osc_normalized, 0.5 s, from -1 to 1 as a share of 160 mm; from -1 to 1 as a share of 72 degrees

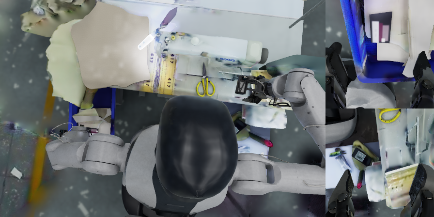R 319 -267 566, 3 37 -93, 100 -9 0, 84. L 0 586 41, -2 28 -96, 100 7 0, 88. Camera 121 60 1516, 7 2 -100, 14 -99 -1

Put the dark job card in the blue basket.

[0.000, 0.000, 0.000, 0.000, 0.000, 0.000, -0.40, -0.055, 0.033, 0.630, 0.134, 0.007, -0.001, -0.48]
